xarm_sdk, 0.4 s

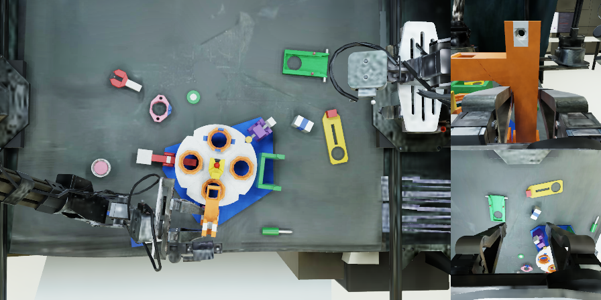R -6 -292 242, 0 10 -100, -100 1 0, 57. L -238 -6 113, -12 -99 -1, -99 12 0, 24. Camera -122 0 852, 3 -6 -100, 0 -100 6
right.set_servo_cartesian([-6.3, -292.4, 241.6, -179.9, 5.5, -90.4])
right.set_gripper_position(769)
left.set_servo_cartesian([-238.1, -6.2, 112.8, -160.3, -89.7, -116.6])
left.set_gripper_position(319)

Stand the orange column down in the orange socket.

right.set_servo_cartesian([-6.3, -292.3, 241.7, -179.9, 5.5, -90.3])
right.set_gripper_position(777)
left.set_servo_cartesian([-237.8, -6.9, 100.7, -199.5, -89.8, -77.5])
left.set_gripper_position(0)
